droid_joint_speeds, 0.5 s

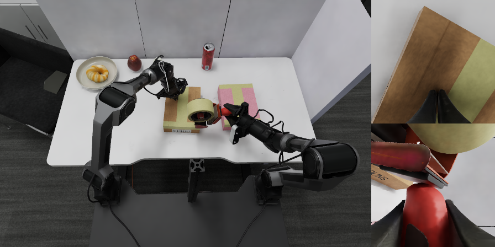R joints 9 74 -8 -43 -53 -57, 256 -152 184, 71 65 -25, 35 -2 94, 33. L joints -32 123 -94 -6 55 -51, 391 54 73, 8 -18 -98, 41 -89 19, 0. Camera -187 14 934, 46 -1 -89, 0 -100 1

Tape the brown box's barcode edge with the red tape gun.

[0.81, 0.12, -0.02, 0.71, -0.04, -0.64, 1.00, 0.00, 0.00, 0.00, 0.00, 0.00, 0.00, 1.00]
